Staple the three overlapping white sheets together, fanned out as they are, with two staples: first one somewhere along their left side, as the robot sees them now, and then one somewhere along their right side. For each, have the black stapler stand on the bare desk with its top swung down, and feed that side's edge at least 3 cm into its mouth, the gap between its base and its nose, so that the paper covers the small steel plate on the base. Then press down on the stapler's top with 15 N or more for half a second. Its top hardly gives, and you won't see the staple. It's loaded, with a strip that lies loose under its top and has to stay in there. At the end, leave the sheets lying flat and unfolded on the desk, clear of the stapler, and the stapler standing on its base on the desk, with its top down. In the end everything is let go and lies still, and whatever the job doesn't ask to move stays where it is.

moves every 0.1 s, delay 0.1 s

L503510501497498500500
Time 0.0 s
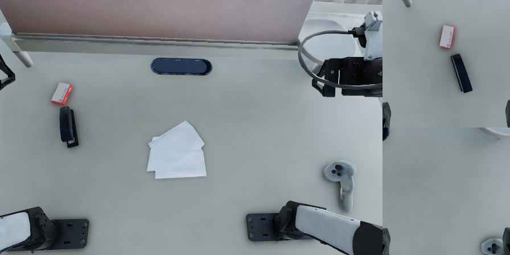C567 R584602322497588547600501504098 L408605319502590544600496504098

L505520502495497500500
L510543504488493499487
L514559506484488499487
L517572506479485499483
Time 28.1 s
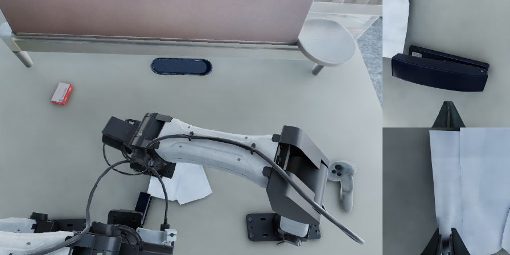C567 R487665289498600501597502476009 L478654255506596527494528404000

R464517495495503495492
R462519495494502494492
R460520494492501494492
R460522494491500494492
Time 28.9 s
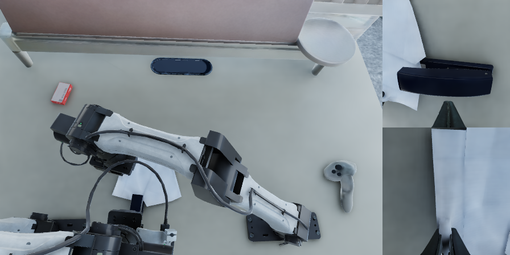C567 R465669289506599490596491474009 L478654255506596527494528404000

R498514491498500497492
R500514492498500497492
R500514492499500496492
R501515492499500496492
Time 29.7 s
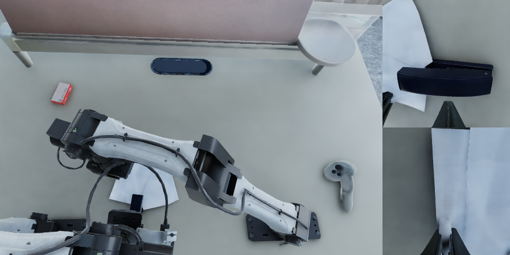C567 R464671287507599489596490474009 L478654255506596527494528404000

R503505499
R501503500
hold
hold
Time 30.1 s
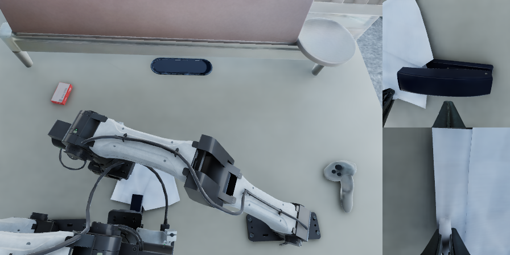C567 R465672287509599488596488474009 L478654255506596527494528404000

hold
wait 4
R499499499
R499498496
R500497491
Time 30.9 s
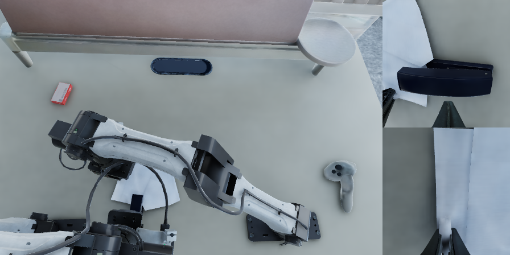C567 R465673287509599488596488474009 L478654255506596527494528404000

R501497485
R501494485
R501489488
R501488491
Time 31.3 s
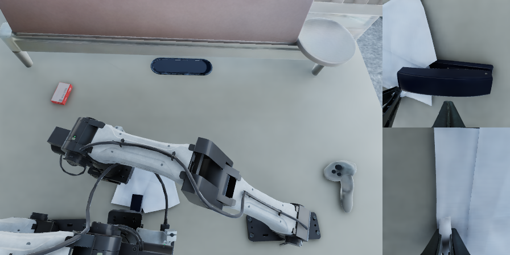C567 R465675284510599489596487474009 L478654255506596527494528404000

R501488492
R501488493
R501488494
R501488494
R501488494
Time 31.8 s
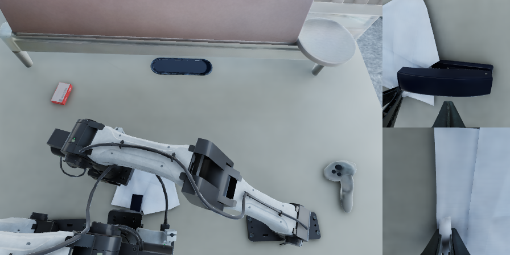C567 R465675284510599489596487474009 L478654255506596527494528404000

R500489496
R499490499
R499491502
R499493503
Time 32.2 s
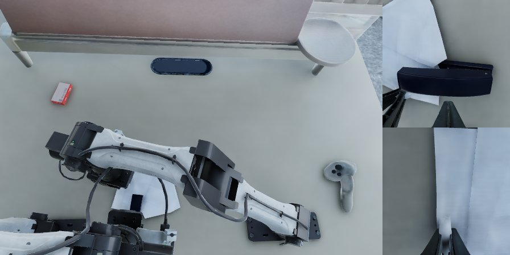C567 R465673281510599488596487475009 L478654255506596527494528404000

R500497503
R500500503
R500501502
hold
L500503508500494500500
L500506515500489499500
L501513530501478497500
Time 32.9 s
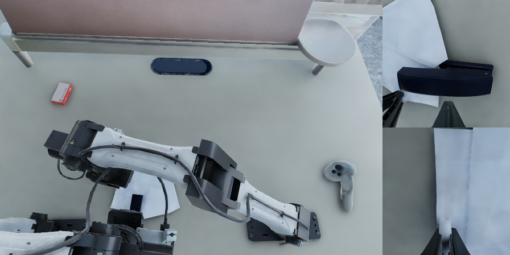C567 R465672282509599488596489474009 L478654255506596527495527404000

L501520540501469496500
L495525532501475499500
L491527518501485502500
L490522506501493504500
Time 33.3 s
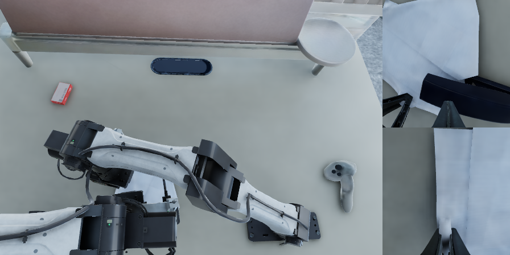C567 R465672282509599488596489474009 L480657265506596528519527405000

L489518503500495505500
L489516502500495505500
L489516501499496505500
L486519498497496507500
